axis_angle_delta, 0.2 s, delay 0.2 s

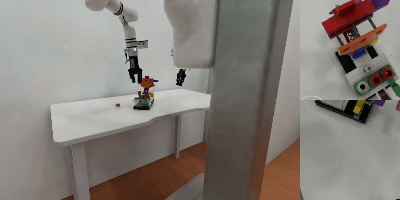R 290 -203 129, 7 20 -98, 92 -38 -1, 33. L 320 115 167, 3 -16 -99, -97 -25 1, 35. Camera -428 576 273, 78 -58 -24, -60 -80 0

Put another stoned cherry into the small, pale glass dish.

right position: 0.0 0.0 0.0; rotation: 0.75 0.31 -0.59 0.1; gripper: 3.4
left position: -1.5 -1.1 -1.0; rotation: -0.15 0.01 -0.99 9.5; gripper: 3.6
